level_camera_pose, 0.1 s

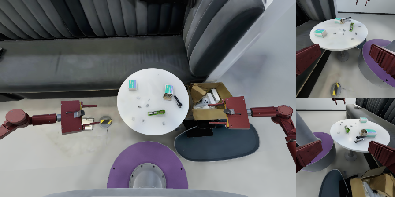R 353 697 179, -88 47 7, 8 -1 100, 92. L -289 694 176, 84 49 23, 26 1 -97, 92. Base. Head 0 69. Camera 824, 0 93 36, 100 0 0
R588674295412547507508499600092 L428674294584549523526501403092 B500500500 E500500

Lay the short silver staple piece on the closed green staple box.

L428673294 B510500498
